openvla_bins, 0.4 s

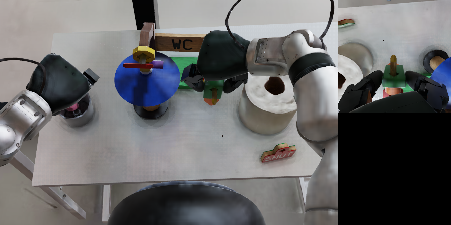R 83 -50 722, 1 44 90, -100 -4 3, 35, tips -15 64 132, -16 108 129, -50 44 61. L -183 -25 699, -8 32 94, 73 -62 28, 39, tips 29 62 122, 32 109 128, 53 42 46. Camera 766, -3 -46 -89

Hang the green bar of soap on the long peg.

128 128 128 128 128 128 0 128 128 128 128 128 128 128 128 128 128 128 128 128 128 128 120 128 128 128 128 128 128 128 128 128
